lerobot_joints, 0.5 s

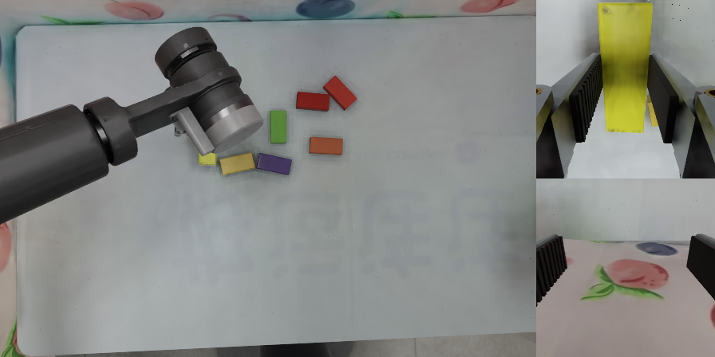R joints -34 99 103 -99 146 -147 59, 468 -395 329, 3 -3 -100, 100 1 3, 75. L joints -2 88 30 -67 -106 68 -58, 528 165 45, -6 6 -100, -4 -100 -6, 30. Camera 411 87 737, 5 -3 -100, -4 -100 3
{"right_j1.pos": -33.6, "right_j2.pos": 99.4, "right_j3.pos": 103.5, "right_j4.pos": -98.7, "right_j5.pos": 145.7, "right_j6.pos": -147.3, "right_j7.pos": 59.2, "right_grip.pos": 100, "left_j1.pos": -1.8, "left_j2.pos": 87.7, "left_j3.pos": 30.4, "left_j4.pos": -67.1, "left_j5.pos": -105.6, "left_j6.pos": 67.9, "left_j7.pos": -57.9, "left_grip.pos": 40}

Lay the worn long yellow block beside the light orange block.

{"right_j1.pos": -33.6, "right_j2.pos": 99.4, "right_j3.pos": 103.5, "right_j4.pos": -98.7, "right_j5.pos": 145.7, "right_j6.pos": -147.3, "right_j7.pos": 59.2, "right_grip.pos": 100, "left_j1.pos": -0.6, "left_j2.pos": 88.0, "left_j3.pos": 30.9, "left_j4.pos": -66.2, "left_j5.pos": -105.3, "left_j6.pos": 67.2, "left_j7.pos": -58.0, "left_grip.pos": 34}
